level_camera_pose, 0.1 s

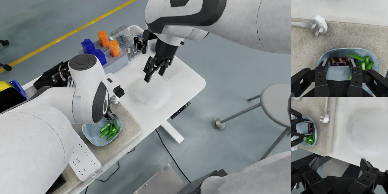R 38 580 430, -28 91 -31, 62 42 66, 85. L -156 690 317, 0 100 1, 69 0 -72, 43. Camera 781, 1 86 50, 100 -1 0
R510645357472591469562542566085 L461673329500600501569500428043

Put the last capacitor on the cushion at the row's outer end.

L459663327500600500570500428003
